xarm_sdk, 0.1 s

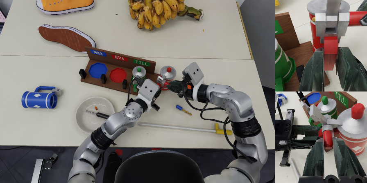R 332 -96 130, 48 72 -49, 70 -66 -28, 12. L 345 -60 88, 70 -62 -35, -66 -75 0, 14. Camera 79 30 678, 39 -2 -92, -5 -100 0
right.set_servo_cartesian([332.4, -95.9, 129.9, -150.3, -55.3, 21.7])
right.set_gripper_position(127)
left.set_servo_cartesian([344.7, -59.6, 88.1, 179.7, -69.7, -41.2])
left.set_gripper_position(145)

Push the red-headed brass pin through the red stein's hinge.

right.set_servo_cartesian([333.6, -95.2, 130.7, -150.4, -55.3, 21.6])
right.set_gripper_position(390)
left.set_servo_cartesian([343.6, -59.6, 88.1, 179.4, -69.8, -41.4])
left.set_gripper_position(0)
